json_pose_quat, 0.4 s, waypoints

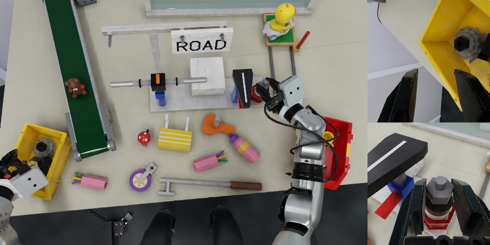R 451 -198 102, 82 50 -29, 52 -85 0, 27. L 262 394 124, 80 7 -60, -57 -24 -78, 36. Camera 138 14 821, 28 0 -96, -2 -100 0
{"right": {"position": [0.451, -0.198, 0.102], "rotation": [0.162, -0.773, -0.217, -0.574], "gripper": 0.027}, "left": {"position": [0.262, 0.394, 0.124], "rotation": [0.298, -0.714, 0.539, -0.333], "gripper": 0.036}}

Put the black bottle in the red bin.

{"right": {"position": [0.451, -0.199, 0.152], "rotation": [0.167, -0.761, -0.222, -0.587], "gripper": 0.016}, "left": {"gripper": 0.037}}
